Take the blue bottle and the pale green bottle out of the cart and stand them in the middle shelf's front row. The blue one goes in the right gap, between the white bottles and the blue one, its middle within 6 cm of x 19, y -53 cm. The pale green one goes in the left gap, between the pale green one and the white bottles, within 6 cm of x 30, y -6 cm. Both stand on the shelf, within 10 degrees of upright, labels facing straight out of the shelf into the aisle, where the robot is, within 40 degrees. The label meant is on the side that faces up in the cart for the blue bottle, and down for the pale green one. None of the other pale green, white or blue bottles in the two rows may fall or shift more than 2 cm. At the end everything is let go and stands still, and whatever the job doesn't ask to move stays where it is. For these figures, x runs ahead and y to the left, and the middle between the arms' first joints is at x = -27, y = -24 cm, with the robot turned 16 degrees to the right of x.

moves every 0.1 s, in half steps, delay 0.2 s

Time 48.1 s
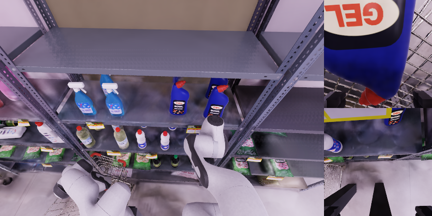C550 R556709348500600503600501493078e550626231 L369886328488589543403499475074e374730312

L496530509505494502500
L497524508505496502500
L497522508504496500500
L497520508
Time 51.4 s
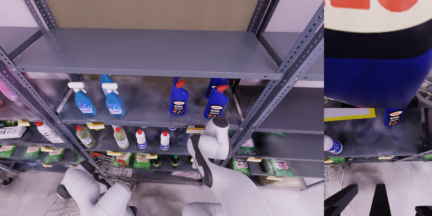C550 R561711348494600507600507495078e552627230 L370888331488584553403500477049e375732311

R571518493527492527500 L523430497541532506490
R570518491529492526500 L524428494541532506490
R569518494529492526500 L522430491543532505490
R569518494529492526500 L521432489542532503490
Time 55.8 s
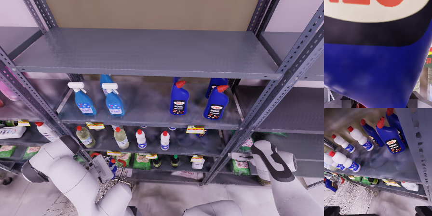C550 R604722345443570543582552523078e577629234 L409778357577501564436503577048e382659313

L549420520511502490490
L557414523511502487490
L544432520509500491490
L549434522509498491490
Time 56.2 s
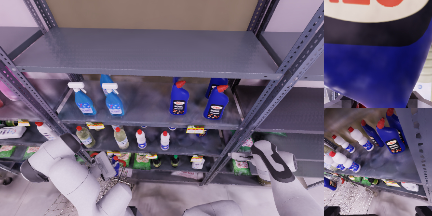C550 R604722345443570543582552523078e577629233 L416768358579495561439503579048e386653311

L556434521511496490490
L567430522513496486490
L553442520511496490490
L558446517512496489490
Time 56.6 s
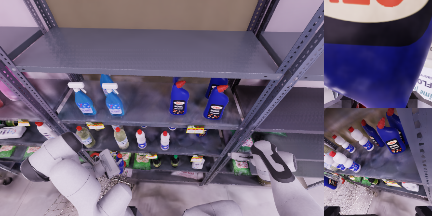C550 R604722345443570543582552523078e577629233 L425760360580488559441504580048e390649311

L565448516514494488490
L576446517516494487490
L560456516515494490490
L564458515515494490490
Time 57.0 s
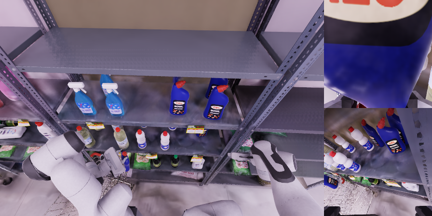C550 R604722345443570543582552523078e577629233 L435754360579481558441505581048e393647311

L566458515515494490490
L578454516517492489490
L562462515515492490490
L565464514515492490490
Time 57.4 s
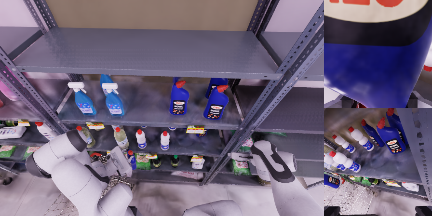C550 R604722345443570543582552523078e577629233 L446750361578474558442506581048e395646313

L570468514517490489490
L580468515518488486490
L565474516514490488490
L569480516514488488490
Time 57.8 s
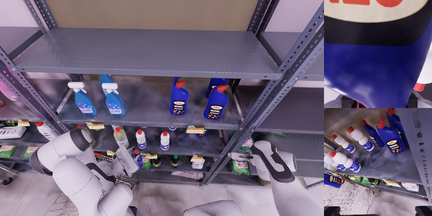C550 R604722345443570543582552523078e577629233 L457746361576468557441505581048e398646315

L573482519516486487490
L583480521517484485490
L566484520513486486490
L571486520513484486490
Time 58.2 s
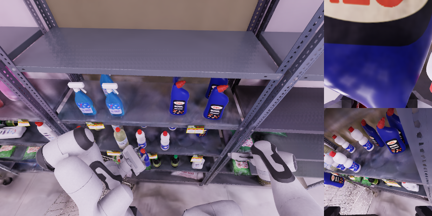C550 R604722345443570543582552523078e577629233 L468743361573462557440504580048e399648319

L575486520514480488490
L585486521515478486490
L568488519514482488490
L572490517511478487490
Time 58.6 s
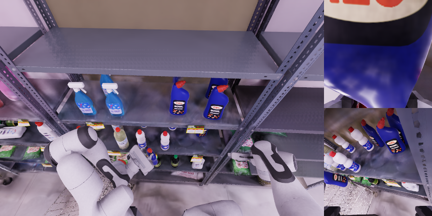C550 R604722345443570543582552523078e577629233 L479742361569457558437503578048e401653325

L574490518510472488490
L586488519510468488490e519580560
L570490518511474490490e519570551
L576492517509470491490
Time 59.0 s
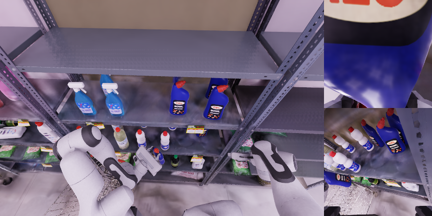C550 R604722345443570543582552523078e577629233 L491740360562452562431504572048e403661332

L579490522507464492490
L587488525507460492490
L595486532505454493490
L599486539505450493490
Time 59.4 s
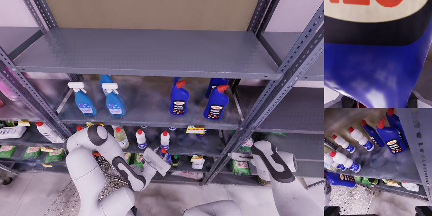C550 R604722345443570543582552523078e577629233 L503739360553450568423504564048e408669338

Re495496507 L582490541504454494490
Re495496507 L577490553502450495490
L575490563501446497490
L558490560501452497490
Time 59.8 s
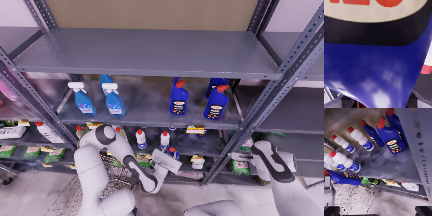C550 R604722345443570543582553523078e577629233 L514738362542448575414504551048e414679344

L561490566501450497490
L561490575499446498490
L550492567497454499490
L554490574497452499490
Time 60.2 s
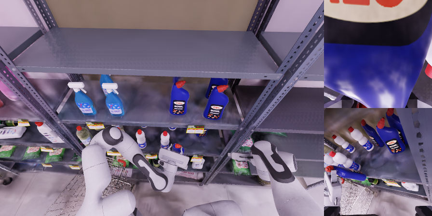C550 R604722345443570543582552523078e577629233 L523736368526448581406505533048e421689348

L550492576496452500490
R502504499 L540492569496456500490
L536494567496458500490
L529494561496462500490
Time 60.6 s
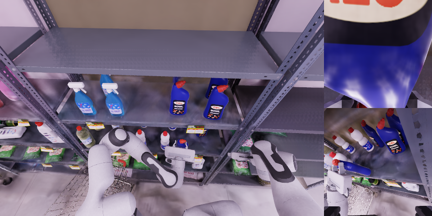C550 R604722345443570544582553523078e577629233 L530736376512449585401505516048e428697350

L526496559496464500490
L520494553496468502490
L517494547498470501490
L513494543498474501490
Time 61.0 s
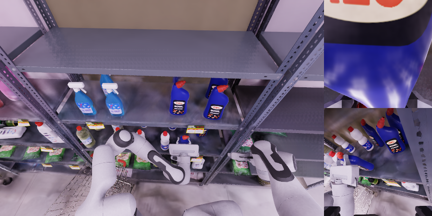C550 R604722345443570543582552523078e576629234 L535735382501450587400505503048e434702351

L511494539497476499490
L510494537496476500490
L511492535496478500490
L511492535496478502490
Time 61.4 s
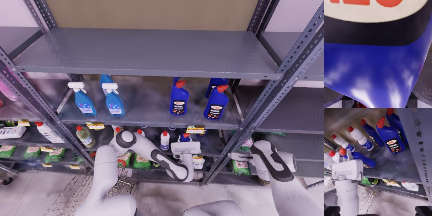C550 R604722345443570543582552523078e576629234 L536735386494450587400505496048e438705351

L508492529496480502490
L506494524498482501490
L504494521498484501490
L503494519498486501490
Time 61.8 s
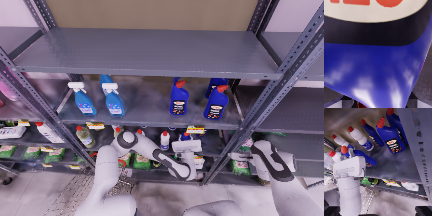C550 R604722345443570543582552523078e576629234 L538735388491451587400504492048e439706351

L500492518498486501490
L500492518498488501490
L501492515497490499490
L503496510497494499490
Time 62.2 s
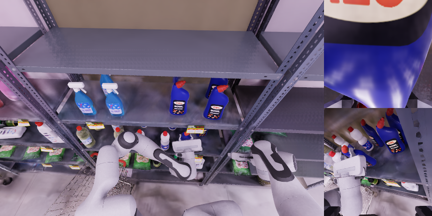C550 R604722345443570543582552523078e576629234 L538735389489451586401504490048e440707351

L502500504
hold
hold
hold
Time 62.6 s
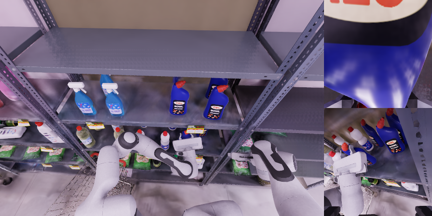C550 R604722345443570543582552523078e576629234 L538734391486452586401504486048e441708351

hold
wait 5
L497502511493498499490
L496506522486494498490
L494514528482494496490
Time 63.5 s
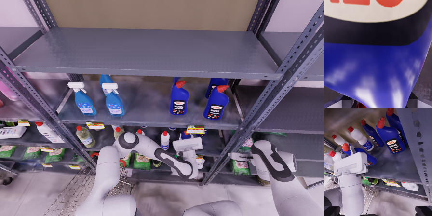C550 R604722345443570543582552523078e576629234 L538735391485452587401504486048e441708351

L494520528482494496490
L496526527484496495490
L498526521487500496490
L500528518489502497490
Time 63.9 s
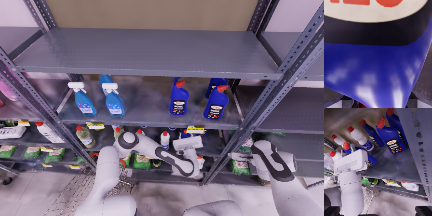C550 R604722345443570543582552523078e576629234 L537735393481458589402504481048e441709351

L501528515492502497490
L502528513492502497490
L502528513494504496490
L503524510495504498490
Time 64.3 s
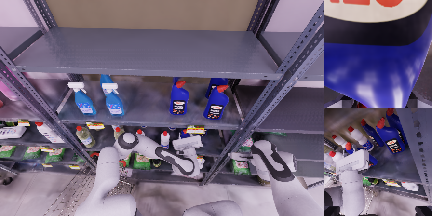C550 R604722345443570543582552523078e576629234 L537738394480460590402504480048e441711350

L503518510496504497490
L505514509496504497490
L505512509496506497490
L505510509496506497490
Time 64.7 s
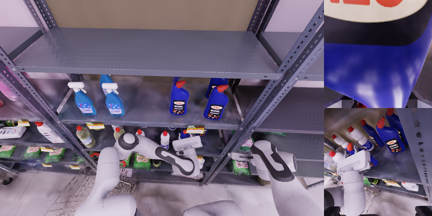C550 R604722345443570543582552523078e576629234 L536740395479462590402504479048e441712350

L505510509496506497490
L502508508
L498506505
L499506503
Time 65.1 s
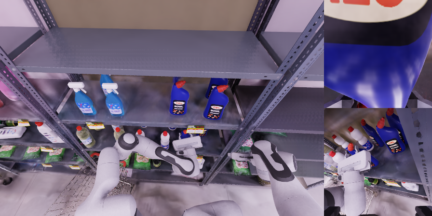C550 R604722345443570543582552523078e576629234 L537741395480462590402504480048e440712350

L500506500
L499504498
L499504498
L501504497
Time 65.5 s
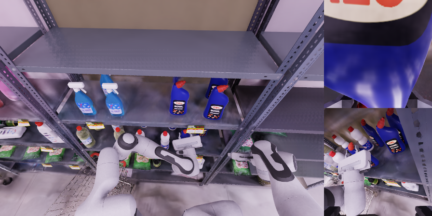C550 R604722345443570543582552523078e576629234 L537741396480463591402505481048e440713350

L501504497
L501504497
L501504497
L501504497
L501504497
L501504497500500500523
L501504497500500500523
L501504497500500500522
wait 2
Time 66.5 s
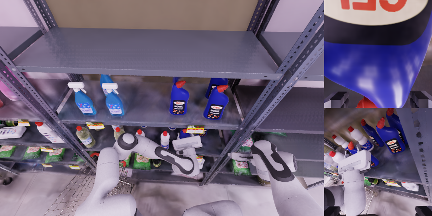C550 R604722345443570543582552523078e576629234 L537741396481463591402505481069e440713350

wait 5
L502498486
L504498473
L509498452
L512498435
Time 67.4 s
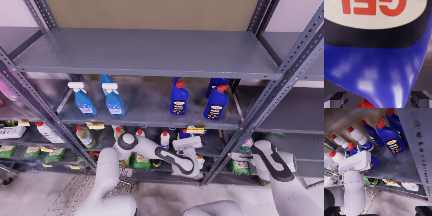C550 R604722345443570543582552523078e576629234 L537741395481464591402505482068e440713350

L514500426
L511502425
L508504433503496505500
L502502452503496505500
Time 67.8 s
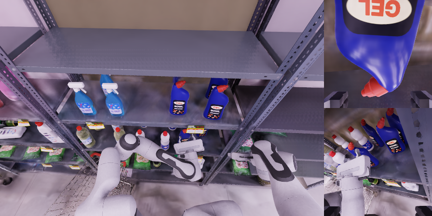C550 R604722345443570543582552523078e576629234 L540741387481464591402507483068e443714350

L500502462503496505500
L497500468503496505500
L498500470503496505500
L498502470
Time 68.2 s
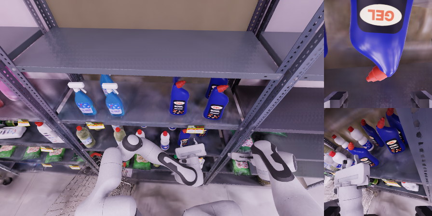C550 R604722345443570543582552523078e576629234 L541741380481464592402507483068e446715349

L498502470
L498502470
L499502471
L499502476
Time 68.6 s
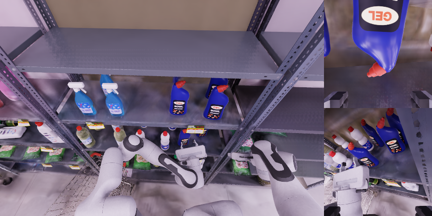C550 R604722345443570543582552523078e576629234 L542741377481464592402506482068e447715349

L497502481
L495502487
L493502490
L493502490
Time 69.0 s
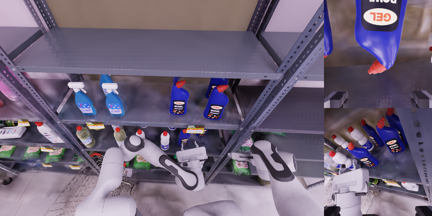C550 R604722345443570543582552523078e576629234 L543741375481464592402506483068e448715349

L493502490
L495502491
L497500495
hold
